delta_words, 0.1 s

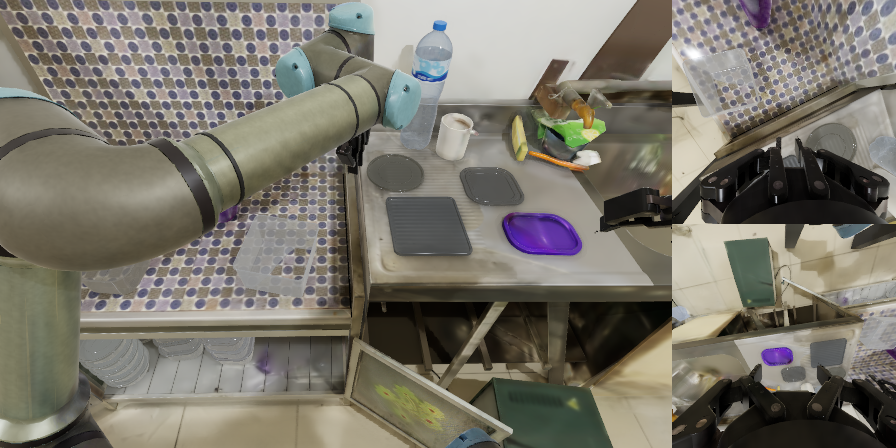R 407 352 322, 5 87 48, -99 -2 14, 88. L 55 516 662, 8 100 4, 43 -8 90, 24. Camera 773, 1 73 68, 100 -2 0

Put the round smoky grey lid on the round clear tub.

L right 47 down 25 away 30 tipnear 1 cw 13 tipleft 4 open 1
